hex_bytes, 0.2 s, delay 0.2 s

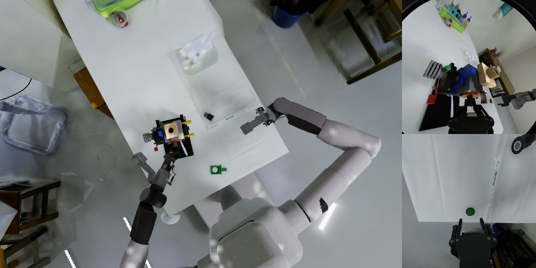R 286 1249 148, 0 100 -1, -51 0 86, 54. L -119 1168 10, 32 50 80, 70 -70 16, 16. Camera 1318, -1 100 5, 100 1 0

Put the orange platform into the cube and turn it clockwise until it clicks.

8008008008008008003AE800800800800800800FFF
